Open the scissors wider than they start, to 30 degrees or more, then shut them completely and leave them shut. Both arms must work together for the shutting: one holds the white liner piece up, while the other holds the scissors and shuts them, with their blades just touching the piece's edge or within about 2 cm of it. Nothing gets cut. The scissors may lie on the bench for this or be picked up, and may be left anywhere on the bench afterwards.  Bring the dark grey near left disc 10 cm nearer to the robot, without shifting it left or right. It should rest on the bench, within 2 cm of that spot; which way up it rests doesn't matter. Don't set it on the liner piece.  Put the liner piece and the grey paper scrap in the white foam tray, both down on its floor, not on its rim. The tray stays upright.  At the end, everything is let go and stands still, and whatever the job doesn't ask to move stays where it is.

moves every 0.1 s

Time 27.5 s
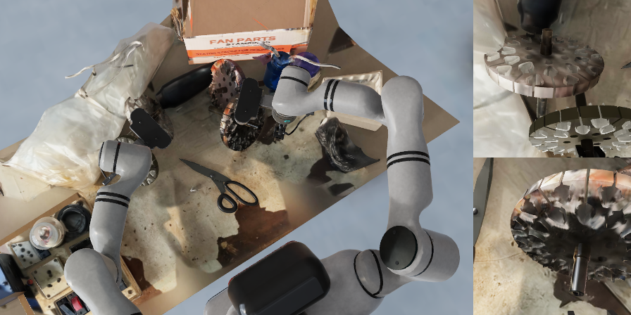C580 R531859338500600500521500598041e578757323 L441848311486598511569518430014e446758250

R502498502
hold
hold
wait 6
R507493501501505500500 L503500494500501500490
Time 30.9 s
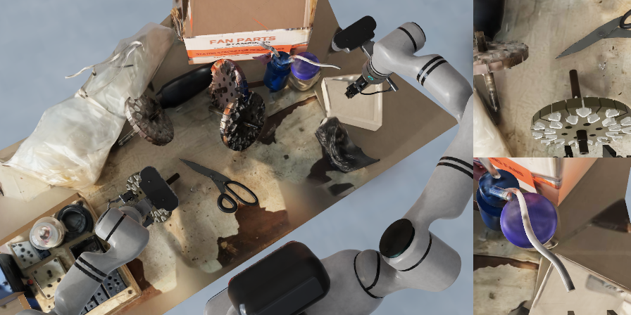C580 R576847358496600503582502557041e609747315 L450844288495597522560521423040e425760226

L501495493
L501496493
L501496493
L502497493
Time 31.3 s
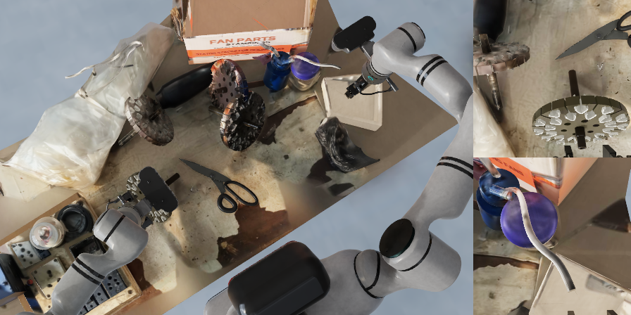C580 R576847358496600503582502557041e609747315 L450841287495597522560521423040e424758226

L502497493
L502497493
L501499494
L501502495
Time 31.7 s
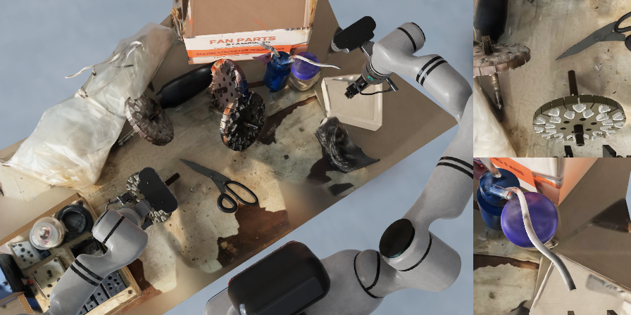C580 R576847358496600503582502558041e609747315 L450839287495597522560521423040e424757225

L501504495
L501504495
L501504495
L502504495
L502504495
L501504496
L501503496
L501503496
L502503496
L501503496
L501503496
L501503496
L501503496
L501503496
L501503496
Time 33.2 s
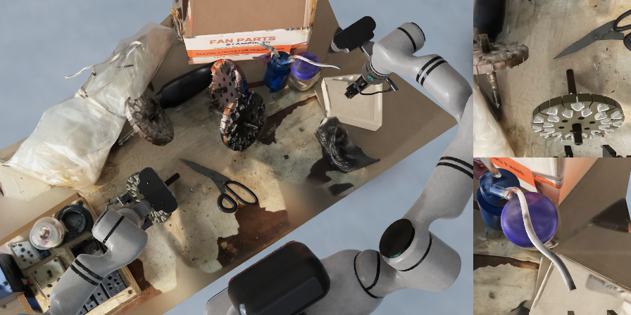C580 R576847358496600503582502558041e609748315 L450839286495598521560520422040e424757225

L501502498
hold
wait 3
R500509500499501499500 L495495497
R500518500498502498500 L490490494501500499500
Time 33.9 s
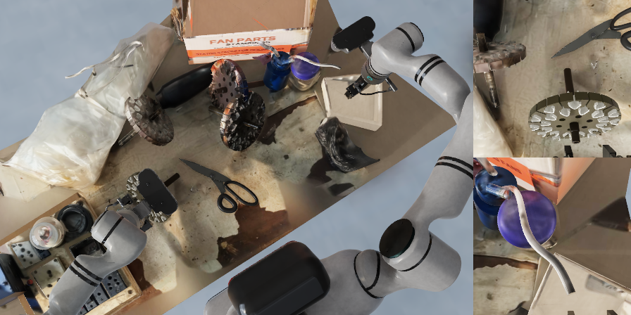C580 R577849358497600502582501557041e608749316 L450838285496598521560519422040e423756224

R499526500498502498500 L481486491
R498529500498502498500 L477486488502499499500
R498527500 L479488490
R497523500 L482491491501499499500
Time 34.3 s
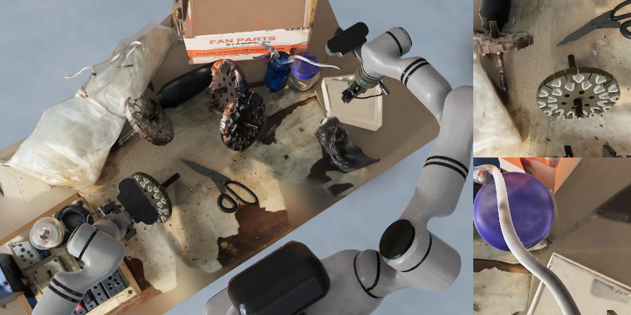C580 R577860358499600500584500555041e603756317 L442833280497597523560520422040e419753216

R498517500 L491495496
R499513500 L496498499
R500508500500500499514
R500503500500501499512
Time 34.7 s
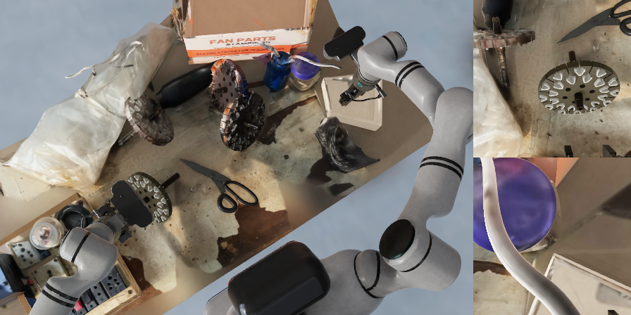C580 R576864358500600500584500555048e601759317 L440833280498597523560520423040e418752214

R499495501500500500508
R501490501
R500476502
R499466502
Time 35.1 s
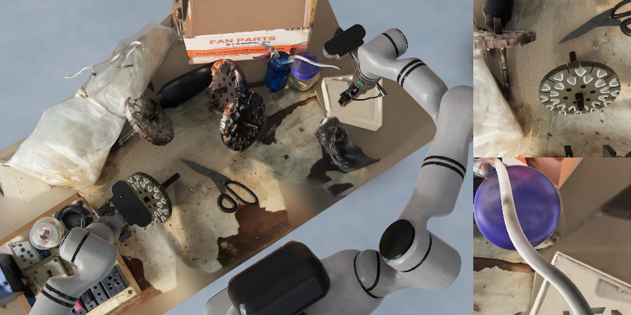C580 R576859357500600499583500555052e602756317 L440832280498597523560520423040e418752214

R500471503
R495475500502500501495
R489474496502499501495
R481478493502497501492
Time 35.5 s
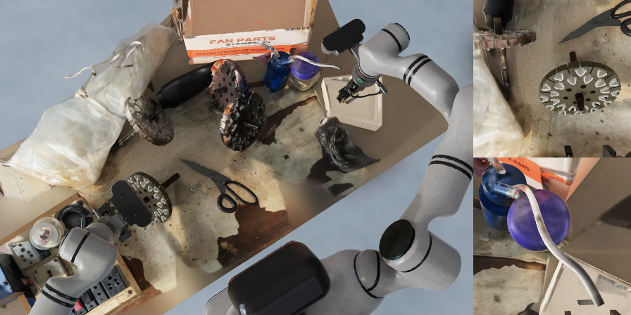C580 R572849355499600501583500556048e605749317 L440832280498597523560520423040e418752214

R476485491503497502492
R472489488504496502492e503498499
R473490488504496502492e501500499
R473495485503496502492
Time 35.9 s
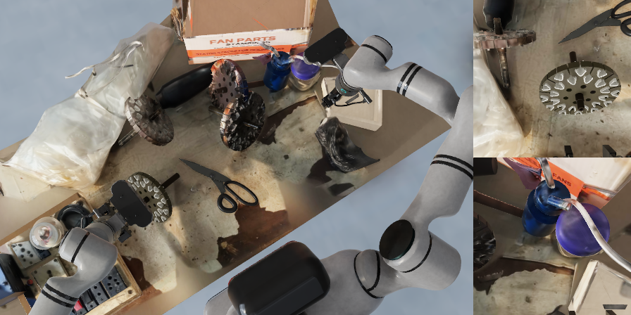C580 R561844350496600505580500560037e605747317 L440832280498597523560520423040e418752214

R473496484503496502492
R471496485503496502492
R471496485502496502494
R470497484502496502500
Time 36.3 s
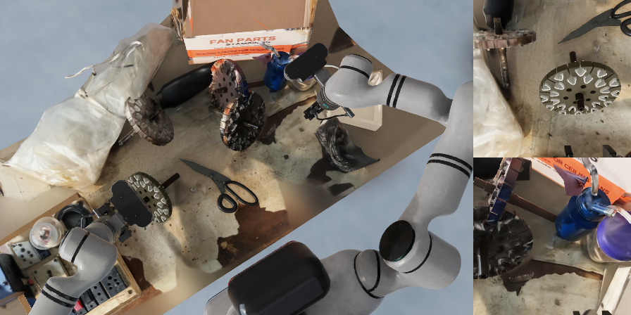C580 R551843344493599508577500563029e603747318 L440832280498597523560520423040e418752214

R470498483503496502500
R471499482502496502500
R471499482502496502500
R472500482502496502500
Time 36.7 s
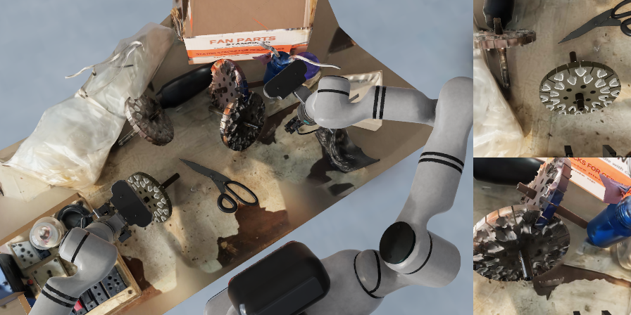C580 R539842337490599511575500566028e598749320 L440832280498597523560520423040e418752214

R471500482502496502500e482514504
R471501481502496501500e480515504
R469501479502496502500
R469501479501497502500
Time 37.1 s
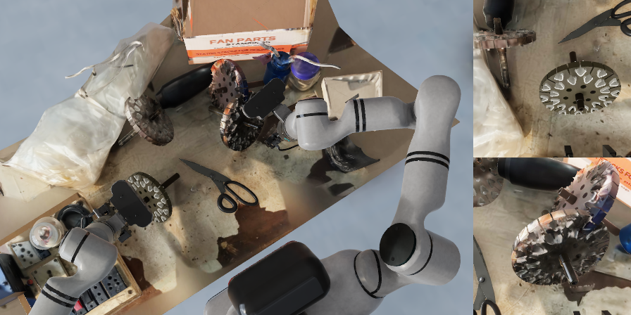C580 R526843329487598514571499570028e588754322 L440832280498597523560520423040e418752214

R471502481501497502500
R471503481501497502500
R472503480501497501500
R471503480502497501500
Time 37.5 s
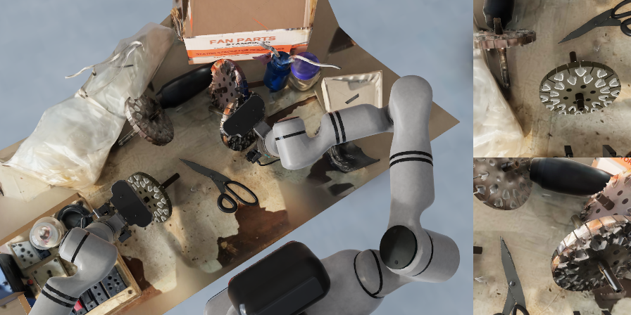C580 R517844322485598515569500572028e579757323 L440832280498597523560520423040e418752214

R471503480502497502500
R471504479501497502500e472515495
R472504480e472516493
R472505479500498501500
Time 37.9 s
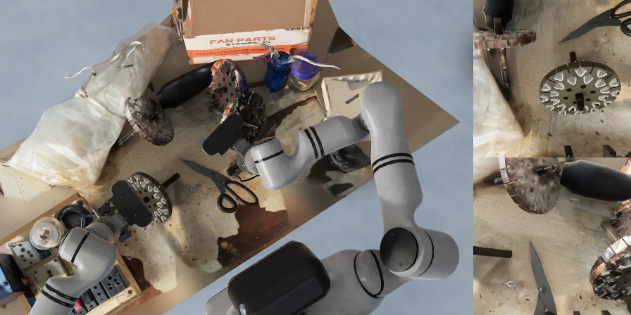C580 R504845313483597516567500574028e567762321 L440832280498597523560520423040e418752214

R472505479501498501500
R472506479501498501500
R471507479501498501500
R473508479500498501500
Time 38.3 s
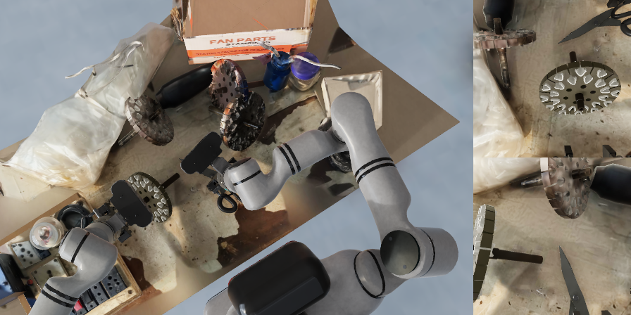C580 R493848305481597517566499575028e555766317 L440832280498597523560520423040e418752214

R475507481500498501500
R484505488
R487505490
R488507491
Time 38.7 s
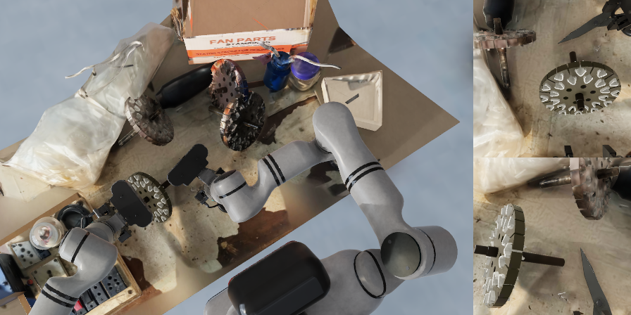C580 R487850301480596517565500576028e548768313 L440832280498597523560520423040e418752214

R487506490500499501500e490509490
R490505492e493509492
R494504495
R496504497
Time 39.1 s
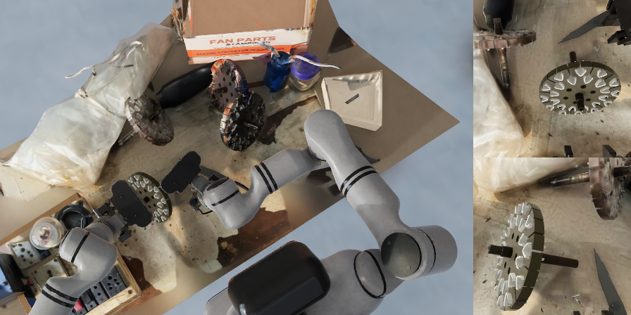C580 R484852298480596517564500577028e546770310 L440832280498597523560520423040e418752214

R495504497
R494504496
R495505496
R495505497
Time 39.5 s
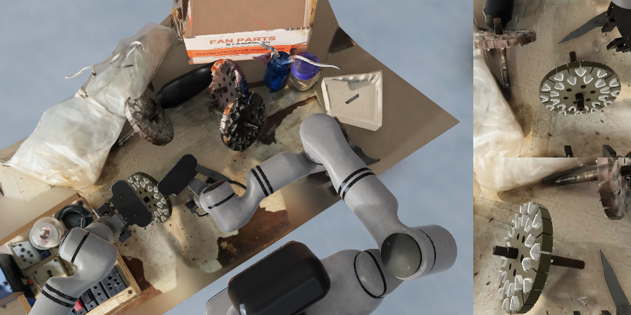C580 R482854297479596517564500577028e544771309 L440832280498597523560520423040e418752214

R496503498
R498501499
hold
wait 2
R496509504499500499500
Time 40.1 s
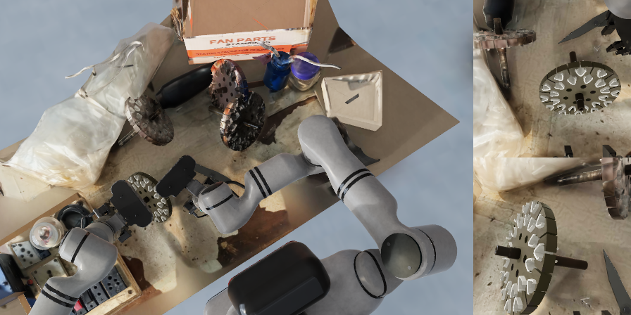C580 R481855297480596517564500577028e543771307 L440832280498597523560520423040e418752214

R493518509497500497500
R493522508496500496500
R493521505497500497500
R496518500
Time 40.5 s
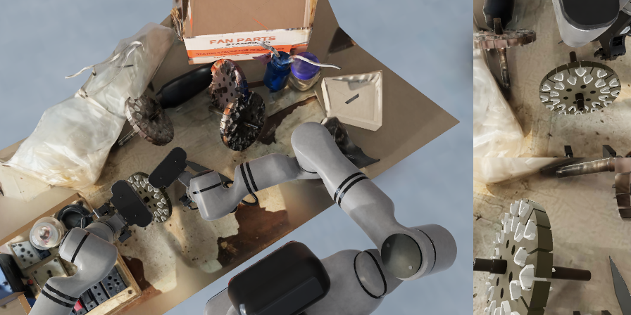C580 R478862300484598514563499577028e541773305 L440832280498597523560520423040e418752214

R499515498
R500509498499500500495
R501504500499501500495
R500501500500501500492
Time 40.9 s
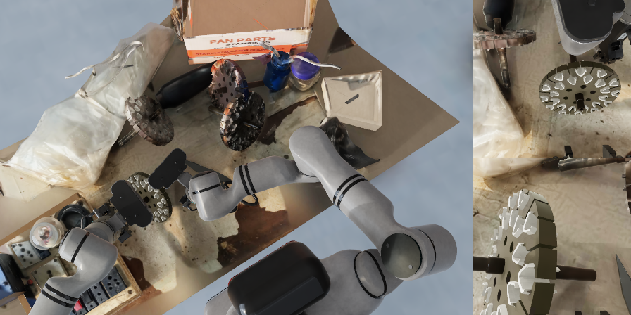C580 R478866300484598513563500577024e540774304 L440832280498597523560520423040e418752214

R501501500500501500492e498495502
R500500500500500500492e499495502
R499498502500500500492
R500498502500500500492
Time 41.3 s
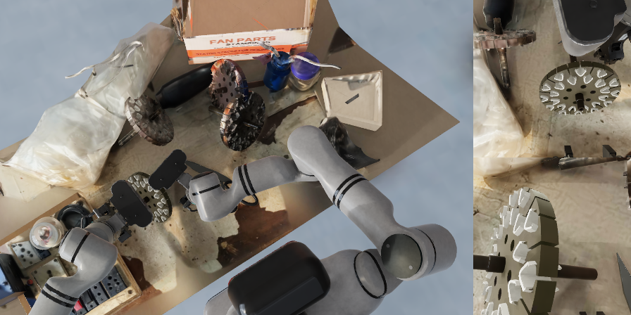C580 R478866299484598513563500577013e540773304 L440832280498597523560520423040e418752214

R501497502500500500494
R504486503500501500495
R507476505500501500495
R507472508500500500495
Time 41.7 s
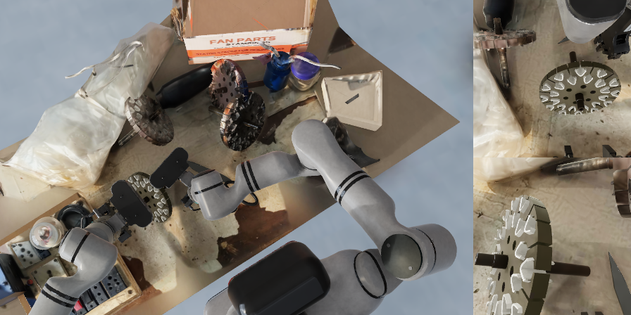C580 R480860300484598513563500577011e541771306 L440832280498597523560520423040e418752214

R507473508500501500506
R504483506
R502494504
hold
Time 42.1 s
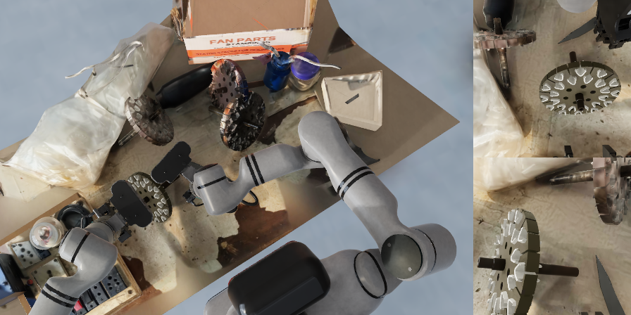C580 R481855301484598513564500577011e543768310 L440832280498597523560520423040e418752214

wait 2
R507495505
R513491508500502500500
R521489514500505499500
R526489517499505499500
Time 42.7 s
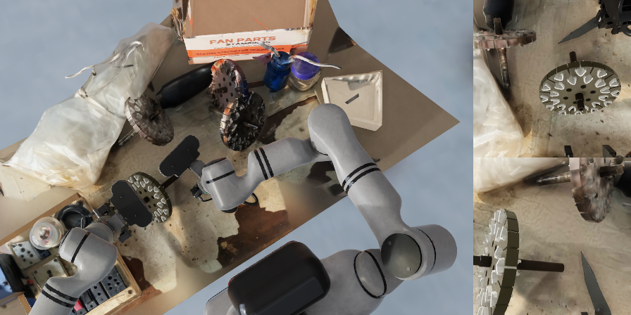C580 R487851304485598513566500575011e548766313 L440832280498597523560520423040e418752214

R529489519499505499500
R530490520499506498500
R530491519499507498500
R530491519500507499500
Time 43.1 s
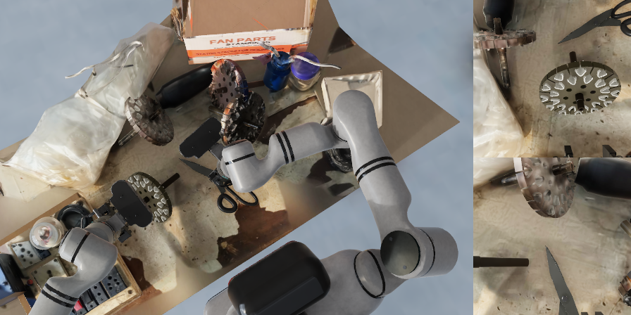C580 R498847311488598513572500570011e557764318 L440832280498597523560520423040e418752214

R531491518500507499500
R531492519499507499500e528500506
R530493519499507498500e527501505
R531494518499507498500
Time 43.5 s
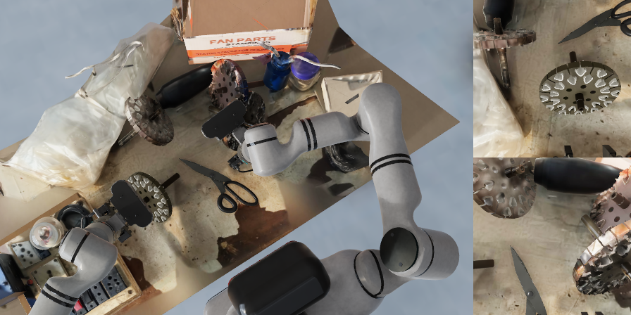C580 R510844318490599513578499563011e568763321 L440832280498597523560520423040e418752214

R530493516499507498500
R532494518499509498500
R532494518499509499500
R533495518499509498500
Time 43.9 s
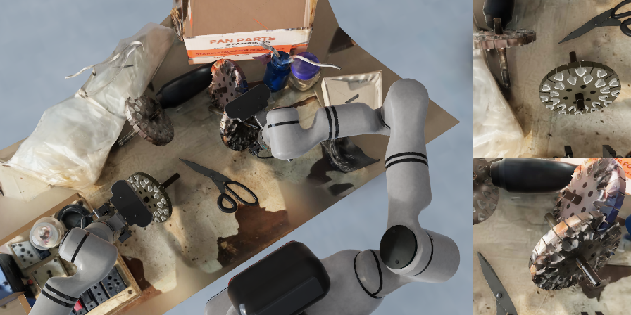C580 R522842325494599512584498554011e579760322 L440832280498597523560520423040e418752214

R534495518499509498500
R533496518499510498500
R534496518499510498500
R533497517499510498500e524499495
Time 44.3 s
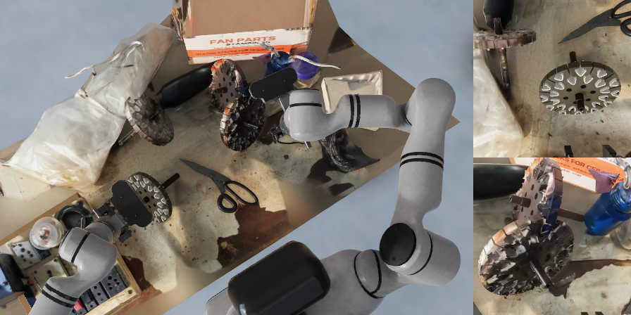C580 R534840332498599511590497543011e588758321 L440832280498597523560520423040e418752214

R533498518499511498500e523500495
R534499517499511498500
R534499517499511498500
R533500516499512498500
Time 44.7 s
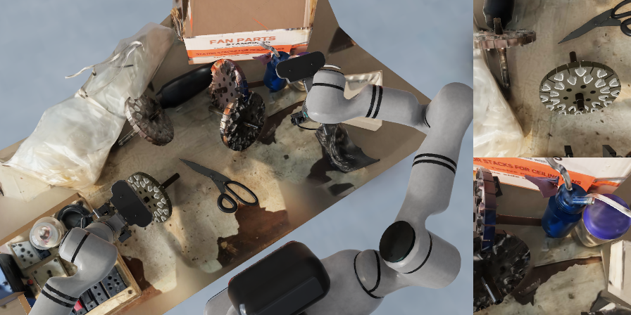C580 R547839339502599510596495529011e596757319 L440832280498597523560520423040e418752214

R532502515499512498500
R531503515499511499500
R531504515498512499500
R532505514498513498500
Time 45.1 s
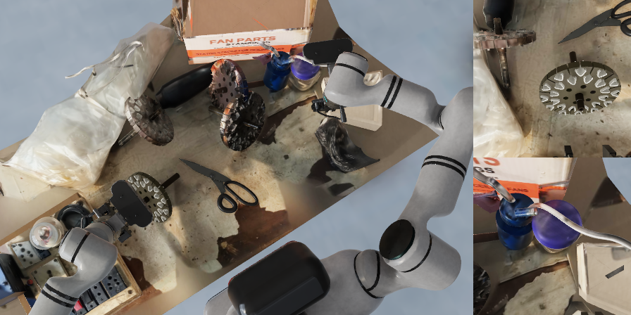C580 R560841345506600507599493513011e602756317 L440832280498597523560520423040e418752214

R531509513499513498500
R531511512499513499500e510508493
R530515511499513499500
R528520507498513498500
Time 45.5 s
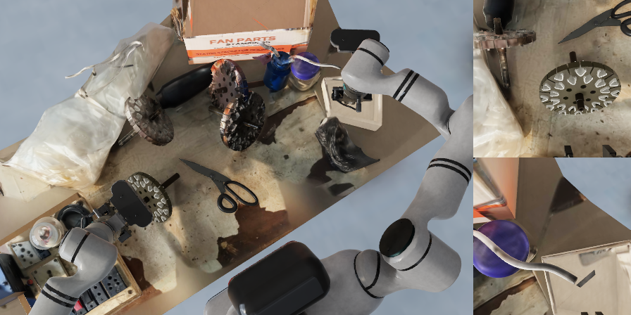C580 R572845350509599505599491494011e606758315 L440832280498597523560520423040e418752214

R521524504498512499500
R517527502499511499500
R510527500499507499500
R505525499499504500500
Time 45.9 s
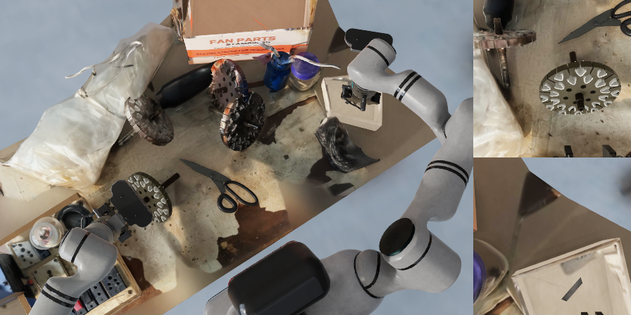C580 R578855351511599502598490482011e605763314 L440832280498597523560520423040e418752214

R501521499
R501520499
R500514499
R500508498
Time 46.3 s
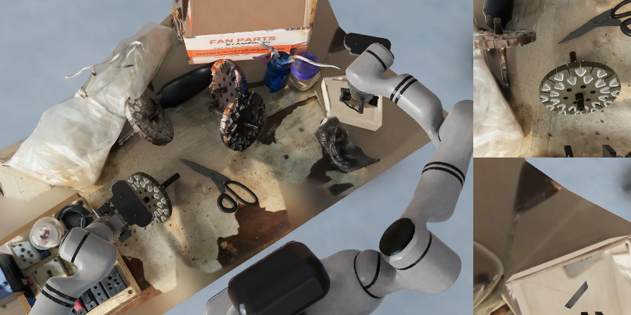C580 R578861351510599501598490481011e604766313 L440832280498597523560520423040e418752214

R500503499500499500514
R501501499500500500514
R500490500500500500511
R499480500
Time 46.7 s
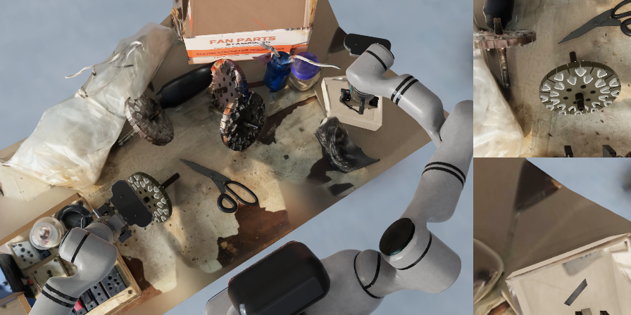C580 R578859351511599501598490481024e605765313 L440832280498597523560520423040e418752214

R499464501
R498454501
R499456503
R499464502
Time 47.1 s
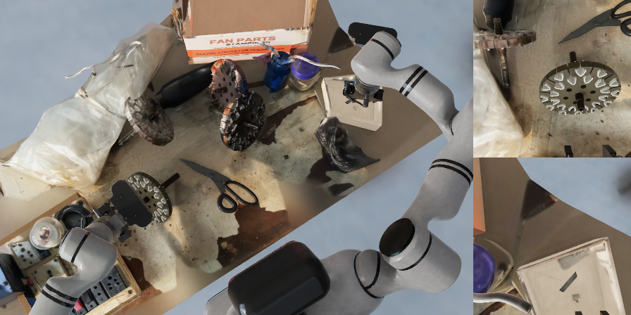C580 R577844350510599501598490481024e607757315 L440832280498597523560520423040e418752214

R499480501e500494501
R500493502e499501500
hold
hold
